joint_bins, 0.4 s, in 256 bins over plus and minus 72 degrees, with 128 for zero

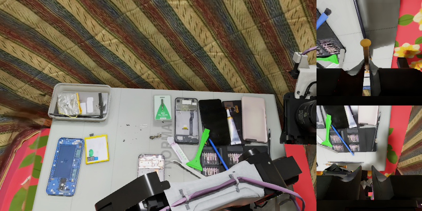R joints -7 83 82 -70 -3 -7, 279 -259 201, 34 1 -94, 1 -100 -1, 20. L joints -67 127 102 -68 -1 32, 172 -111 43, -1 6 -100, -99 15 2, 8. Camera 38 22 784, 46 1 -89, 4 -100 1

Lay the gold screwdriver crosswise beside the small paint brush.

128 128 128 128 128 128 60 121 139 135 131 128 117 0
